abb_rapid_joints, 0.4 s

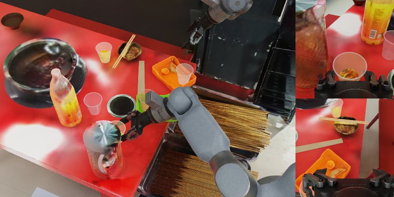R joints 67 41 -126 95 130 -17 16, 614 -345 148, 56 5 -83, 9 -100 0, 102. L joints 1 -74 45 -67 -97 7 -69, 731 112 49, 72 26 -64, 34 -94 0, 64. Camera 390 751 1154, 20 -59 -78, -94 -34 1
T_ROB_R: MoveAbsJ [67.0,40.6,-126.1,94.8,130.0,-17.0,16.0], vmax, fine, tool0;
T_ROB_R: g_MoveTo 102.5;
T_ROB_L: MoveAbsJ [1.0,-73.9,44.6,-67.0,-96.5,7.2,-69.0], vmax, fine, tool0;
T_ROB_L: g_MoveTo 63.6;

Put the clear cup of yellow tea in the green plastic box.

T_ROB_R: g_MoveTo 102.8;
T_ROB_L: MoveAbsJ [-1.1,-71.6,43.5,-73.3,-98.7,10.1,-72.8], vmax, fine, tool0;
T_ROB_L: g_MoveTo 61.9;
